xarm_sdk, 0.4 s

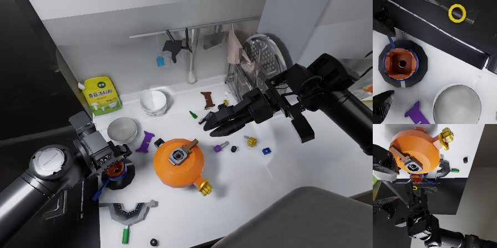R 417 -61 289, 1 87 -49, 0 49 87, 40. L 486 256 86, 24 11 -96, 40 -91 0, 92. Camera 143 81 766, 54 -15 -83, -26 -97 0
right.set_servo_cartesian([417.4, -60.9, 289.0, 119.6, 0.3, 179.7])
right.set_gripper_position(368)
left.set_servo_cartesian([485.7, 255.5, 86.1, 180.0, -15.5, 23.9])
left.set_gripper_position(850)

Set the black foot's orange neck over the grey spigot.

right.set_servo_cartesian([417.3, -60.8, 288.8, 119.7, 0.2, 179.7])
right.set_gripper_position(371)
left.set_servo_cartesian([486.7, 255.7, 74.7, 180.1, -15.3, 23.6])
left.set_gripper_position(849)
